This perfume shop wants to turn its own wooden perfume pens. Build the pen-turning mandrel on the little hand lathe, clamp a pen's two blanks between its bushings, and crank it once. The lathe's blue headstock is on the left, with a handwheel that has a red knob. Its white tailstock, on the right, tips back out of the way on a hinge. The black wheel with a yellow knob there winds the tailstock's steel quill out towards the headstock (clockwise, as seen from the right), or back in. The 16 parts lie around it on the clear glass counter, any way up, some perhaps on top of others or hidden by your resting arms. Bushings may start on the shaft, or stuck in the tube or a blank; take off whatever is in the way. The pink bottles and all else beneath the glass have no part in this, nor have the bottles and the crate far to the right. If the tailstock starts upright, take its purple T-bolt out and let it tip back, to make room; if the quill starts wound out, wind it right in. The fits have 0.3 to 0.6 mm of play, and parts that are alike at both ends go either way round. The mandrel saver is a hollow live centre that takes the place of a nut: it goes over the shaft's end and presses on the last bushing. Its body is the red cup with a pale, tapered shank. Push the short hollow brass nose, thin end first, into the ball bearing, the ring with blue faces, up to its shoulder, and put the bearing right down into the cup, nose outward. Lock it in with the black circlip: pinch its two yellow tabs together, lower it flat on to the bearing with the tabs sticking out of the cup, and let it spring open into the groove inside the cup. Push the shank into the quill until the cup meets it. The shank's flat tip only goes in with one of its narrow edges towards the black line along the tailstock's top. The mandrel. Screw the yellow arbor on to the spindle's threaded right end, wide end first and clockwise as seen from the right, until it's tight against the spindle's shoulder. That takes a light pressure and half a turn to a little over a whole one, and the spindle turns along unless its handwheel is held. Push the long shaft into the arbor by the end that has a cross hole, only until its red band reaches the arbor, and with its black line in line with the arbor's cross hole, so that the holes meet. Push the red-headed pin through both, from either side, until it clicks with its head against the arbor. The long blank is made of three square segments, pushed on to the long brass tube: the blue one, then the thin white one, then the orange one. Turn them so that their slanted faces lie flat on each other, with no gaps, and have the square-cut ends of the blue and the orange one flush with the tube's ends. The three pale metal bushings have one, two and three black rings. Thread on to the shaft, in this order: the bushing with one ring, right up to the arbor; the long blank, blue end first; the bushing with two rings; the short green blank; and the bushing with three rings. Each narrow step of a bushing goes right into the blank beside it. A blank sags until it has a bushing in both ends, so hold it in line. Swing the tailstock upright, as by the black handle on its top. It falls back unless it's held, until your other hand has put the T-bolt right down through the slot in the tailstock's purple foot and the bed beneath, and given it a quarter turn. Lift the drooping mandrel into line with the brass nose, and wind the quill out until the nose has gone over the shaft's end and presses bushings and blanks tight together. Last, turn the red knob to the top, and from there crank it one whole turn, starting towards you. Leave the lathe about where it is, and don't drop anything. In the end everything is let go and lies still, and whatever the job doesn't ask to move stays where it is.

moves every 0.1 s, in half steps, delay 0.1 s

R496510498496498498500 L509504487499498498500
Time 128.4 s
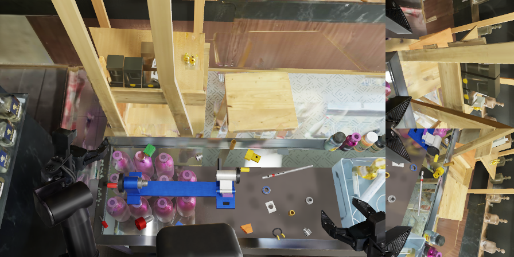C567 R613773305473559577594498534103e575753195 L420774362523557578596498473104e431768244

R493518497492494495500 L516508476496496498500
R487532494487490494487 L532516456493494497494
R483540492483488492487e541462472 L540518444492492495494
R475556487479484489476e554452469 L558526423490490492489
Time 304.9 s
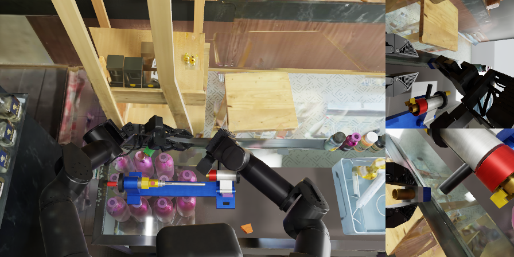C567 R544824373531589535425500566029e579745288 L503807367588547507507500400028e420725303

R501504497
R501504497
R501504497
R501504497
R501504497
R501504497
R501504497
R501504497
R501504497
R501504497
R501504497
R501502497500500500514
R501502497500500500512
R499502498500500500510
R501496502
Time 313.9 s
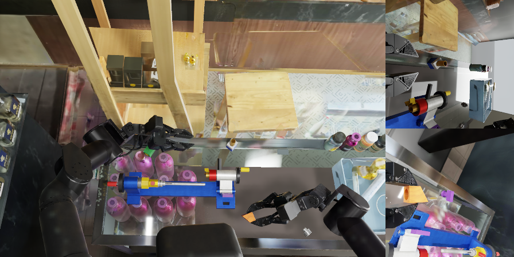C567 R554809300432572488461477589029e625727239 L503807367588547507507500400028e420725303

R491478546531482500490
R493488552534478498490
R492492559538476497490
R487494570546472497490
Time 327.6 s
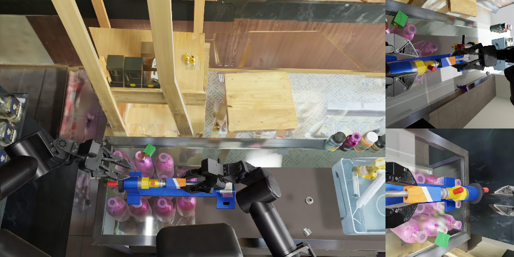C567 R495813328423564500501502600030e578765250 L448793332575564486482500402028e381699281

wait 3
R500502500
R497504499
R497502499
hold
hold
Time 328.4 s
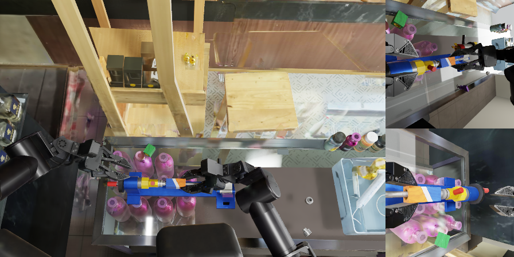C567 R494813328423564499501502600030e578765250 L448793332575564486482500402028e381699281

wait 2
R498500501
R496500500
R493500500
R491500501e510496508
R491502501e514494510
hold
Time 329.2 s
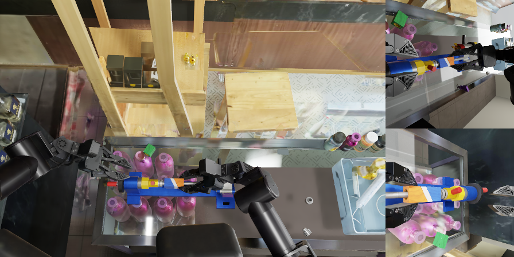C567 R493813328423564500501502600030e578765250 L448793332575564486482500402028e381699281

hold
hold
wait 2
R497500499
R493500500
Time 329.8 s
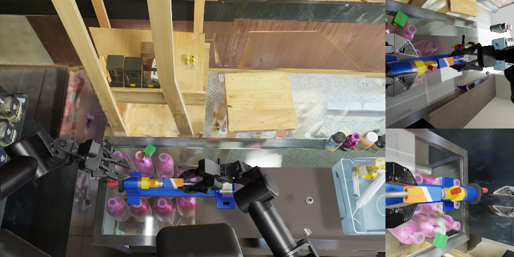C567 R492813328423564500501502600030e579764251 L448793332575564486482500402028e381699281

R493500500
R491498501
R491500501
R491500501e508496505
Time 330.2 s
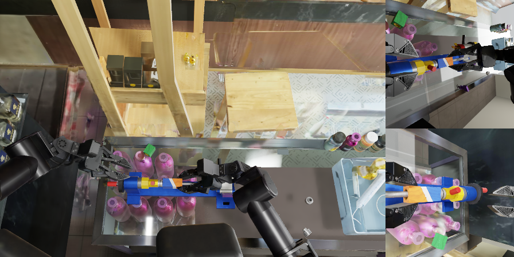C567 R491813328423564499501502600030e578765252 L448793332575564486482500402028e381699281

R496500500e510496505
R496498500
R494498499
R496498498
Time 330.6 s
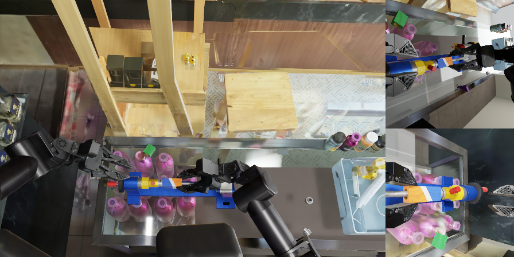C567 R491813329423564500501502600030e579764253 L448793332575564486482500402028e381699281

R496498498
R496498498
R496498498
R496498498
R496498498
R496498498
R497498499
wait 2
R497498499501500502514
R498498501501500502512
R498498501500500500510
R506504501
R506504501
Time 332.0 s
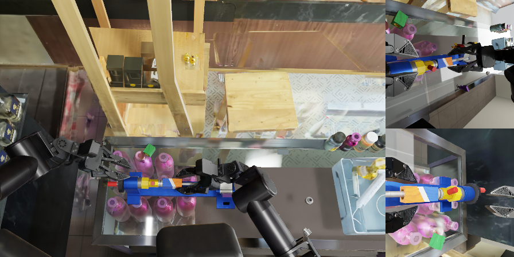C567 R490812328423563500501501600040e579764252 L448793332575564486482500402028e381699281

R507504503
R507504503
R507504503
R507504503
R507506503
R506504501
R504502500
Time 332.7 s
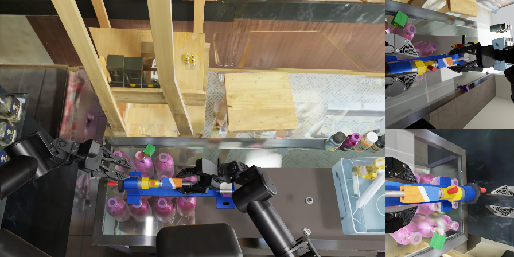C567 R490813328423564500501501600040e579764253 L448793332575564486482500402028e381699281

R503502501
R503502501
R506504501
R504504500
R503502501
R503502501
R504502500
R504502500
R503502501
R504504500
R504504500
R514494500
R526484500
R542474502
R548470501
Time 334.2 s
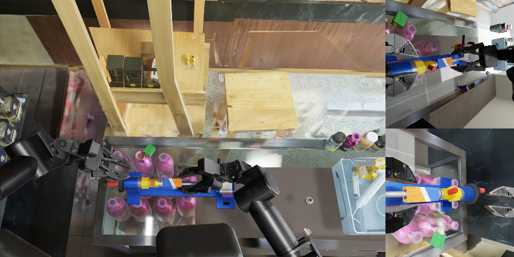C567 R493810328423564499500501600040e581764252 L448793332575564486482500402028e381699281

R552478500503502493500
R553486497506500487500
R562496494509498477500
R571500493512496471500
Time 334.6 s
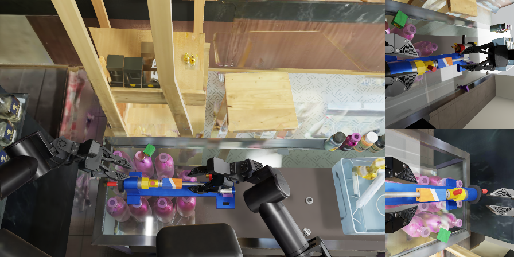C567 R503806328427569501500498600040e588761250 L448793332575564486482500402028e381699281

R586502486514494465500
R595502482515494460500
R611502482520492452500
R621502478521490447500
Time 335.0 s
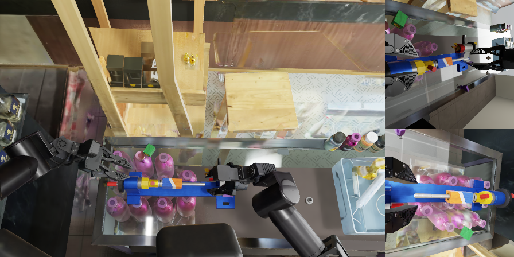C567 R521806326448585508495488599040e599755249 L448793332575564486482500402028e381699281

R629502476519490443500
R631502475518488442500
R625502478514488444500
R621502478514490447500e542454488
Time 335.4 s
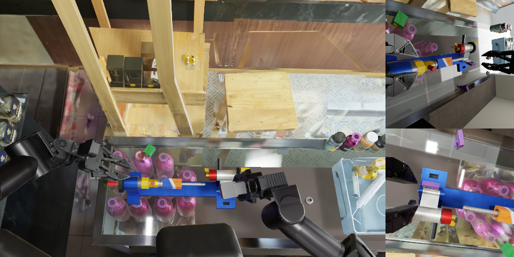C567 R547806323484597519481478596040e612745247 L448793332575564486482500402028e381699281

R609502481512490452500e532462487
R597506477506492456500
R586508479503492460500
R579512483505492464500
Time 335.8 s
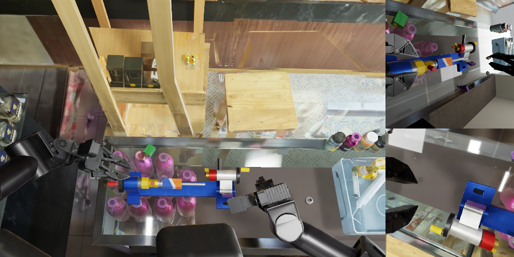C567 R568806320516595527468479592040e618737245 L448793332575564486482500402028e381699281

R578518484505494466500
R575526481502496466500
R584534483502496461500
R587542481500494460500
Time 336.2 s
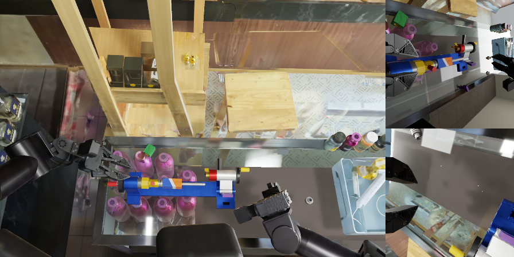C567 R584809318538587533460484590040e620735244 L448793332575564486482500402028e381699281

R589544480500494460500
R584540480500496462500
R571536481499498468500
R559530484500498474500
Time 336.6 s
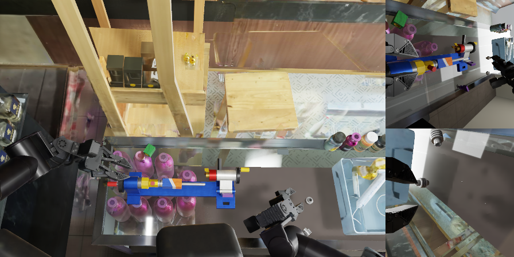C567 R601816316558573536453494588040e619736241 L448793332575564486482500402028e381699281

R544522487502498480500
R534518490500498486500e492512484
R517510494499498491500
R510504496
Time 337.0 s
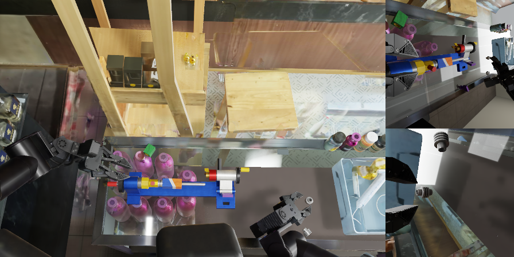C567 R608819314566565538451499587040e618738240 L448793332575564486482500402028e381699281

hold
hold
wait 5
R509506504
R517514508
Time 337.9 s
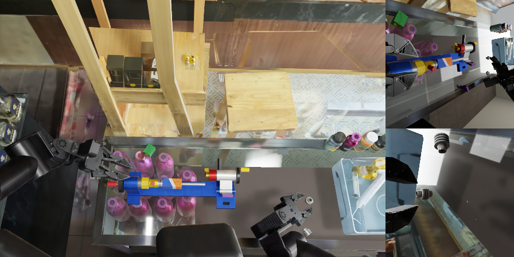C567 R609820314567564538451500587040e618739239 L448793332575564486482500402028e381699281

R526520512
R530522517
R527518516
R521514515
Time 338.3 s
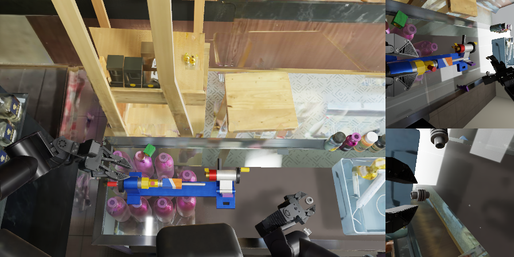C567 R614824316567564538451500587040e618739239 L448793332575564486482500402028e381699281

R517514513
R516512511
R509506506
R502500503
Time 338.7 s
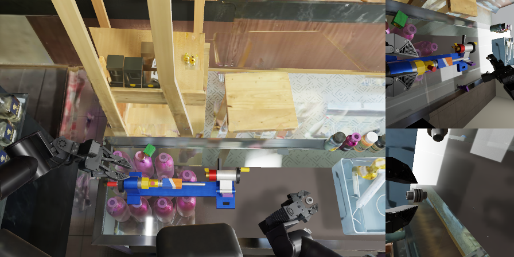C567 R618827318567564538451500587040e617739240 L448793332575564486482500402028e381699281

R498500504501502502460
R499500503501502502460
R499498503501500502469
R501498502502500499475
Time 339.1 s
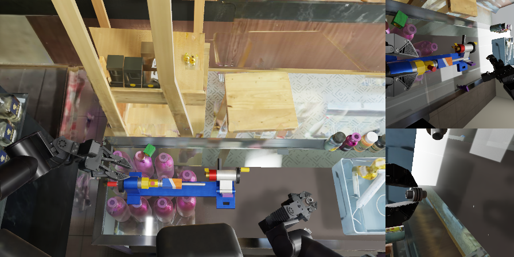C567 R617827318567564537451500587026e617740240 L448793332575564486482500402028e381699281

R501498502502500499475
R502500499500500500475
hold
hold
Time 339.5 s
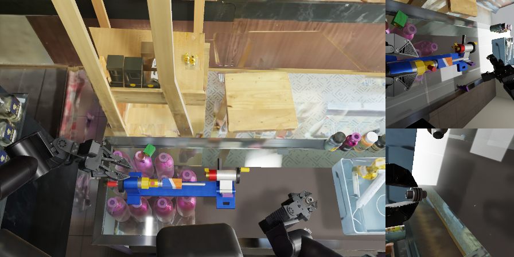C567 R618827319567564538451500587026e617740240 L448793332575564486482500402028e381699280

hold
hold
R499486498 L511494498501498502516
R499472498 L521488496500496504516
R498462501 L537486495500494504521
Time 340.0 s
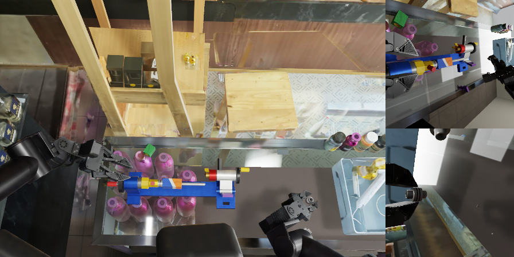C567 R617825318567564538451500587026e618738240 L450793332575565487483499401035e381698280

R497460502501502502490 L549486495500494504513
R486472504500502507490 L564492488500492507508
R477482505499502513490 L572494487499490510500
R459488507499502522490 L573494485501492509500
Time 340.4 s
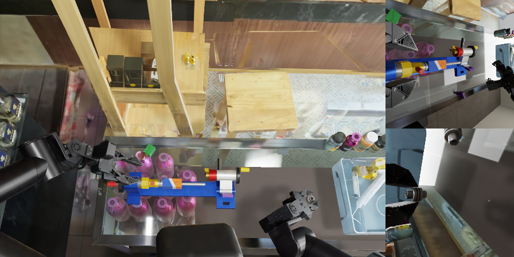C567 R615820318565567536452498588026e621735240 L460792331572569492490498400051e380694279

R448492511499502529490 L568494488500494507500
R431492515498506534490 L555502486499494506500
R421492514497508540490 L547508489502496506500
R400490521496510550490 L537522491500496504500
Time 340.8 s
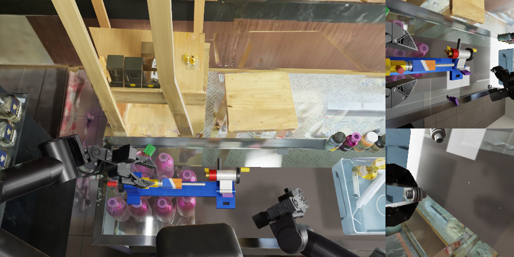C567 R604819319550581532457491590026e622733241 L471792329568573496497498400052e382691282

R391488522495510555490 L532534491
R381486528492512559490e487520501 L521552489498498504500
R377486526489512561490e480532498 L516562492
R374486525487514562490 L512552493
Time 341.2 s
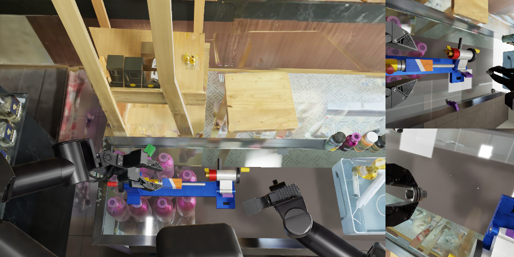C567 R580819321515596522470483594026e620735242 L477799328567574499499499400052e386693287

R377484523486516561490 L509544492
R379484526485516559490 L507524496
R381484525483516560490 L503510498
R393486525484514553490
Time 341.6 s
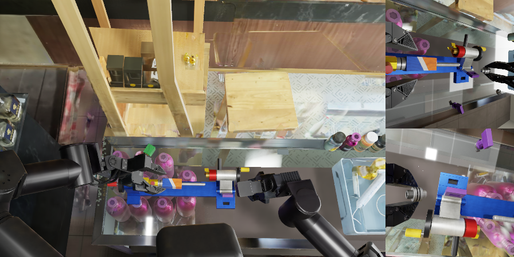C567 R554817323473596510487486598026e613743244 L478806327567575498499498400052e389697290

R405490522485512547490
R416496517485510540490
R430502516486508535490
R441502511488506526490
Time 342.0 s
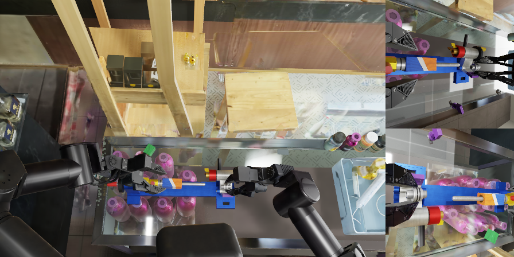C567 R535815327444583503498495600026e604752246 L478806327567575498499498400052e389697290

R452504507489504521490e460528508
R460500504495502510490e468522506
R463498502
R477498501
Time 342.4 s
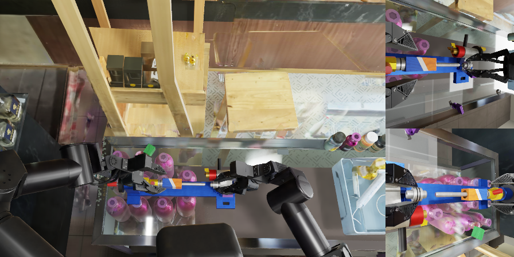C567 R526816328435576500501501600026e598756248 L478806327567575498499498400052e389697290

R489498502
hold
hold
hold
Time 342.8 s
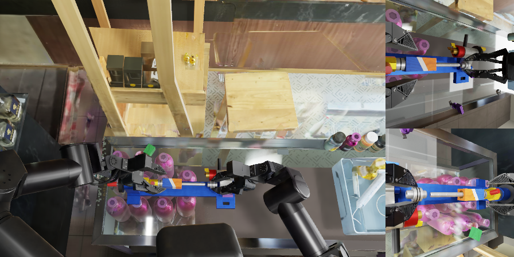C567 R524816328435576500501500600026e597757248 L478806327567575498499498400052e389697290

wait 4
R497500499
R493498500
R491498501
R494496502
R494498502
R491498501
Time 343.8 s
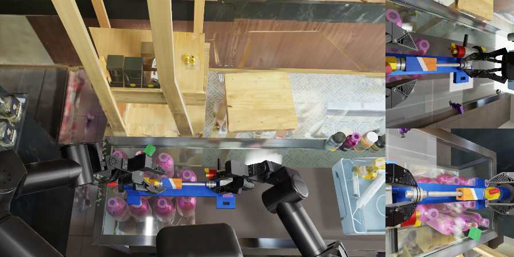C567 R523816328435576500501501600026e596757248 L478806327567575498499498400052e389697290

R490498499
R493498500
R493498500
R491498501
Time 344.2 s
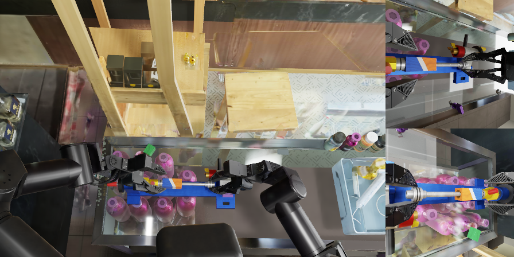C567 R521816328435576500501501600026e595758249 L478806327567575498499498400052e389697290

R493498500
R496498500
hold
hold
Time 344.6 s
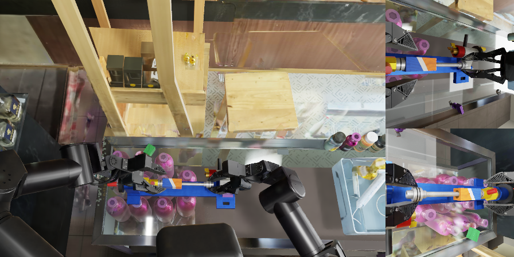C567 R520815328435576500501501600026e595758249 L478806327567575498499498400052e389697290

hold
R486498500
R472498501
R453498501
R444498502
R438498499
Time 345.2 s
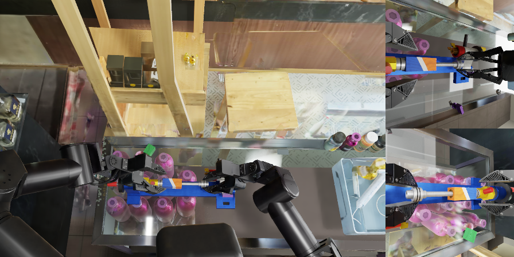C567 R514815328435576500501501600026e592759250 L478806327567575498499498400052e389697290

R439498501
R448496500
R460496500
R478498499
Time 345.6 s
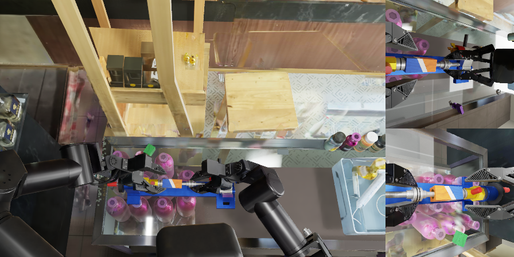C567 R503815328435576500501500600026e586762253 L478806327567575498499498400052e389697290

R493500500
hold
hold
L502502499507500500500
L503504498514500500500
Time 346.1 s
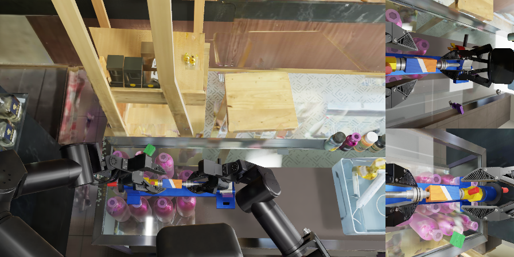C567 R502815328435576500501501600026e585762253 L478806327567575498499498400052e389697290

L505506490519502500500
L507508489522504501500
L510512489517502501500
L510514489512502500500
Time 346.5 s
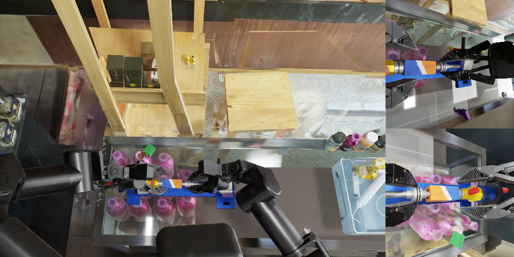C567 R501815328435576500501500600026e585762253 L480807328566574509498514401052e388697289

L514520491
L520522494
L519522500
L519522500
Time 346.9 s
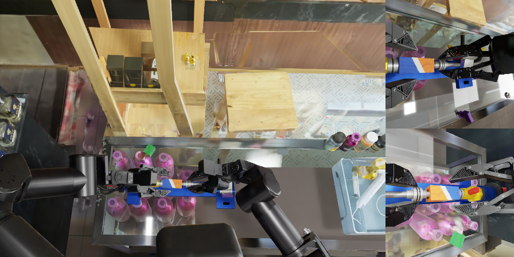C567 R502815328435576500501500600026e585762253 L482810327566574512497518402052e389699290

L516520499
L516518499
L509512499
L503506498
